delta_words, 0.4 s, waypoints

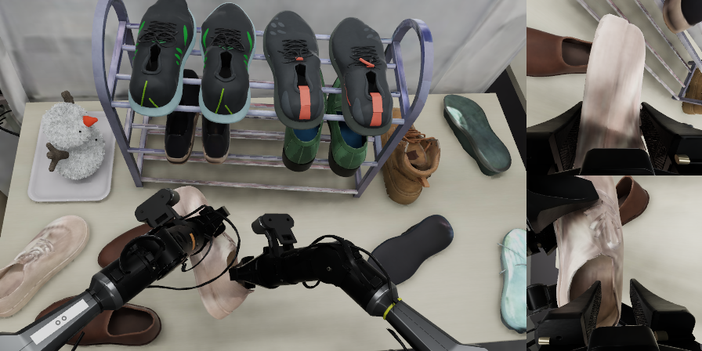R 33 834 202, -62 78 10, 78 58 24, 36. L -52 831 282, 21 87 46, 77 -43 47, 65. Camera 1046, 8 90 44, 100 -9 0

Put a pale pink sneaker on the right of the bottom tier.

R right 20 up 50 tipaway 0 open 56 L left 50 down 10 away 20 tipnear 5 ccw 10 tipright 4 close 41
